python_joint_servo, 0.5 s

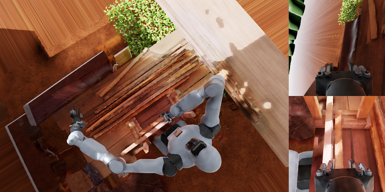R joints -106 -66 66 136 105 -16 -1, 253 9 141, 5 43 -90, 99 -11 0, 44. L joints 146 44 -114 -29 -20 -24 44, 815 481 311, 76 -28 -59, -63 -11 -77, 47. Camera 377 91 1531, 10 -9 -99, -67 -74 -1
right.servo_j([-1.858, -1.150, 1.144, 2.379, 1.825, -0.280, -0.024])
right.gripper.move(0.044)
left.servo_j([2.549, 0.759, -1.988, -0.509, -0.355, -0.421, 0.762])
left.gripper.move(0.047)

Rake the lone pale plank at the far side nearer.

right.gripper.move(0.046)
left.servo_j([2.591, 0.940, -1.685, -0.493, -0.262, -0.365, 0.603])
left.gripper.move(0.046)
